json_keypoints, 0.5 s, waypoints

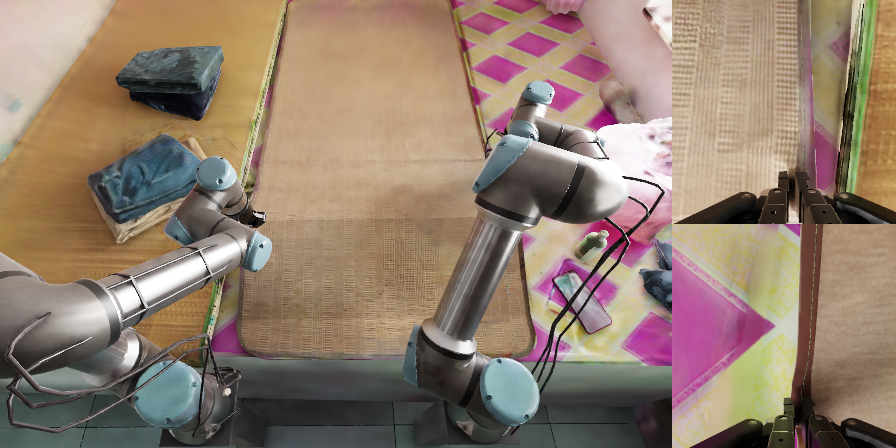R 705 -531 52, 0 1 -100, 2 100 1, 9. L 449 250 120, 18 0 -98, 2 100 0, 9. Camera -141 -6 1053, 54 1 -84, -1 -100 -1
{"right": {"points": [704.6, -532.1, 172.3, 704.2, -546.0, 52.2, 704.9, -516.7, 52.4]}, "left": {"points": [427.0, 250.0, 237.6, 448.9, 264.6, 119.6, 448.2, 235.4, 119.5]}}

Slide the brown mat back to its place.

{"right": {"points": [724.4, -533.9, 164.7, 724.4, -543.7, 44.6, 724.9, -523.2, 44.7]}, "left": {"points": [440.3, 249.0, 217.1, 462.0, 259.1, 99.1, 461.6, 239.0, 99.0]}}
